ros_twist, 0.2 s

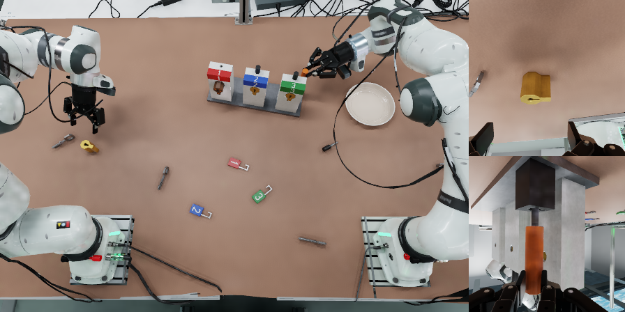R 587 -225 148, -43 89 -14, -90 -43 0, 22. L 377 602 108, -66 26 -70, -37 -93 0, 89. Camera -43 32 1043, 32 2 -95, 0 -100 -2

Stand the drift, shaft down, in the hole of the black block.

right_twist: {linear: {x: -0.001, y: -0.001, z: -0.021}, angular: {x: 0.00, y: 0.00, z: 0.00}}
right_gripper: {position: 0.000}
left_twist: {linear: {x: 0.000, y: 0.000, z: 0.000}, angular: {x: 0.00, y: 0.00, z: 0.00}}
left_gripper: {position: 0.089}
